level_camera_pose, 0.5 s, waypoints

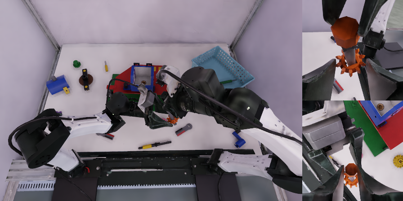R 59 514 257, -62 63 46, 56 -5 83, 20. L 79 604 244, 98 -12 -16, -18 -12 -98, 47. Camera 837, 1 88 47, 100 -1 0
R515628314438563546556495583020 L520651311598488484482488402047

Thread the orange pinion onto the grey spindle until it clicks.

R514629314437563545556495583000 L518647311598490485483487402001
